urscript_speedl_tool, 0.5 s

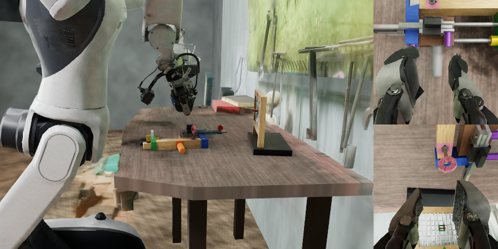R -1 205 1017, 29 95 13, -17 -9 98, 35. L -2 219 1163, 14 67 -73, -98 0 -18, 30. Camera 336, 0 24 97, 100 0 0

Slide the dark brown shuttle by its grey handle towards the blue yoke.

halt
